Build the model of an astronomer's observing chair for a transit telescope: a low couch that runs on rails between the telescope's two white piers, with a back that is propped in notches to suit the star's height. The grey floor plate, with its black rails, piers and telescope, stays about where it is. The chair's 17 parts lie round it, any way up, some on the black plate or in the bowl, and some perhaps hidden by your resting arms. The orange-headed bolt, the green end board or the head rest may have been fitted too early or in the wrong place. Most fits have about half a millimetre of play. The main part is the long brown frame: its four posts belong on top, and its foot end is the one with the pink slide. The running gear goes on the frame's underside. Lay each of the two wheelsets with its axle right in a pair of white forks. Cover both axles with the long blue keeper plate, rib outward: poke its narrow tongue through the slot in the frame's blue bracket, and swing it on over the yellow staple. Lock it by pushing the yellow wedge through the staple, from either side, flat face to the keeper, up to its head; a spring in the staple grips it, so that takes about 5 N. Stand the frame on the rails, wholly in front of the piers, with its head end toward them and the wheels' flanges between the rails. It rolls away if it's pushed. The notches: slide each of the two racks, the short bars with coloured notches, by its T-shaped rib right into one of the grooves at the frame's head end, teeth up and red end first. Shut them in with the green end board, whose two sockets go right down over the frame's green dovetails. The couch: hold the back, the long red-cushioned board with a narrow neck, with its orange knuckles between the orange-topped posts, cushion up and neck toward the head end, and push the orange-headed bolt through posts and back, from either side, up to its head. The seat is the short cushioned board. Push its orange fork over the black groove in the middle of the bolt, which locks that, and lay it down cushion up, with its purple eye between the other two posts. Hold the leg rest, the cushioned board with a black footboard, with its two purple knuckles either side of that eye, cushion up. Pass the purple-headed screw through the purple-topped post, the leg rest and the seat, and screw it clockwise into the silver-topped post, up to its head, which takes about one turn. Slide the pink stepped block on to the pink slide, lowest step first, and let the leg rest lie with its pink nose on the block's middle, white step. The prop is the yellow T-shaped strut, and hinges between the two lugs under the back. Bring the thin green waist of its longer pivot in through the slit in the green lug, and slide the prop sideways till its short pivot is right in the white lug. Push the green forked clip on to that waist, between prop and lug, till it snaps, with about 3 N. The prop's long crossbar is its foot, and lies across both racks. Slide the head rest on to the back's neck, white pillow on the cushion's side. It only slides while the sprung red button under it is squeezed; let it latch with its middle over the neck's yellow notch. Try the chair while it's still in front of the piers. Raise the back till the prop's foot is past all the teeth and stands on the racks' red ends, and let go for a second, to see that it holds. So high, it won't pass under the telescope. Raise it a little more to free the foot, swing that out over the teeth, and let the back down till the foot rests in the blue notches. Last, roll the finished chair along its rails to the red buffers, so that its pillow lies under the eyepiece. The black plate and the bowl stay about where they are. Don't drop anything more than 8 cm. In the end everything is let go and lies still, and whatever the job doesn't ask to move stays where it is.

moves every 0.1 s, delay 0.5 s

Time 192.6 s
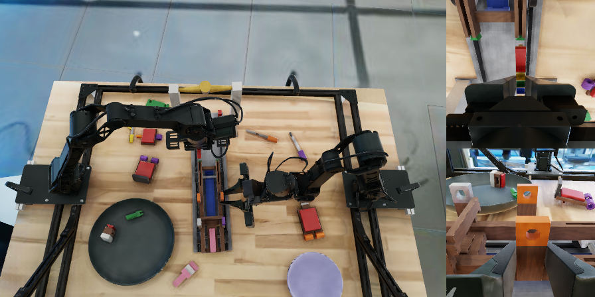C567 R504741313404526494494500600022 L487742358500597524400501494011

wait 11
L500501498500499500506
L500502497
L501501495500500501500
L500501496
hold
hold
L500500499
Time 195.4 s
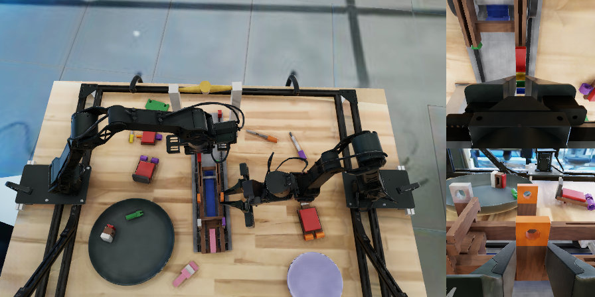C567 R504741313404526494494499600022 L487743355498597524400500494012

L500500496
L501500496
L500500498
hold
hold
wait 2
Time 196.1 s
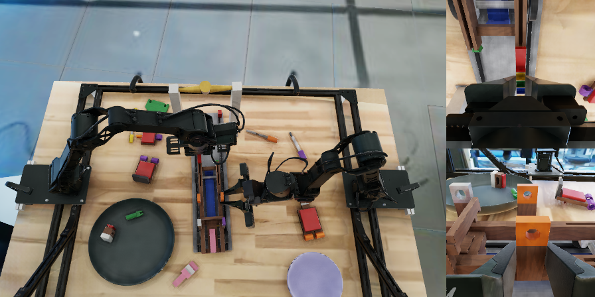C567 R504741313404526494494500600022 L488743354499597524400500494012

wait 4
L500501499500500500508
hold
L500501493
L501501487
L501501488
L500500489
L500500488
L501501489
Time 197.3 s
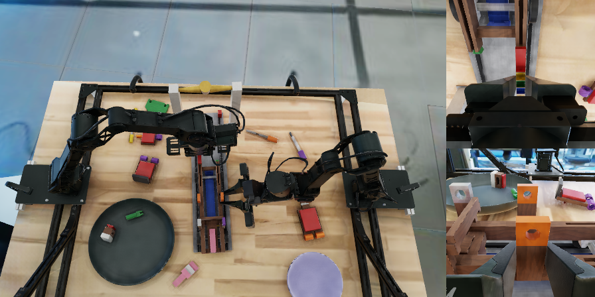C567 R504741313404526494494499600022 L488743353499597524400500494012

L500501490
L500501490
L501500490
L501500492
L501500493
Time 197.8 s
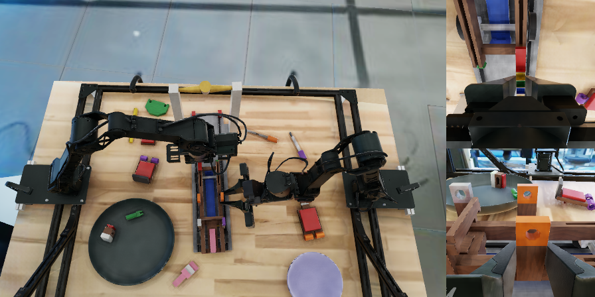C567 R504741313404526494494499600022 L488743346499597524400500494012

L501501492499500500500
L500501493
L500500493
L500501494
L500501495
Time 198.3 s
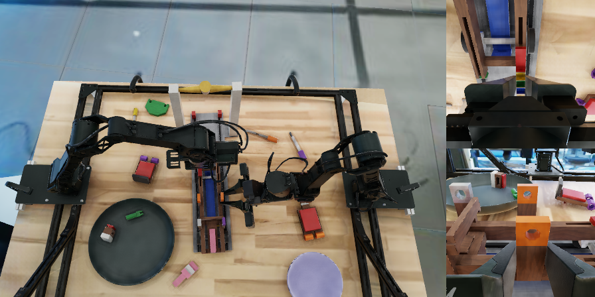C567 R504741313404526494494499600022 L488743343499597524400500494012

L500500497
L500501496
L500500495
L501500495
L500500495
